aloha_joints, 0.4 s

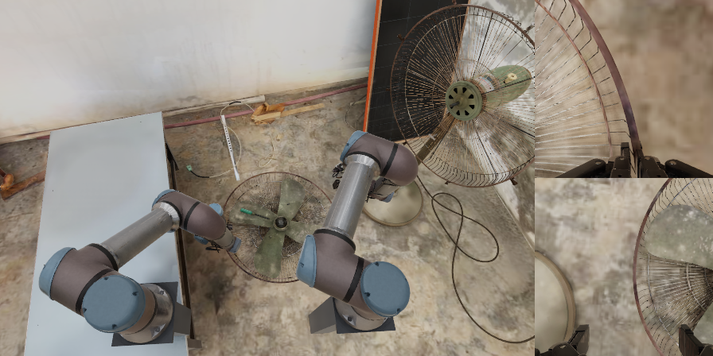R joints 62 7 66 -162 -90 -31, 621 -488 -143, -1 0 -100, -6 100 0, 88. L joints 62 38 43 -171 -90 -26, 497 190 -363, 0 -1 -100, 2 100 -1, 7. Camera -112 -28 1339, 49 -3 -87, -5 -100 0
[1.082, 0.671, 0.752, -2.989, -1.578, -0.453, 0.08, 1.077, 0.126, 1.147, -2.831, -1.573, -0.537, 1.00]

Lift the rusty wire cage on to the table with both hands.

[1.082, 0.671, 0.752, -2.989, -1.578, -0.453, 0.00, 1.048, 0.502, 0.787, -2.847, -1.574, -0.574, 1.00]
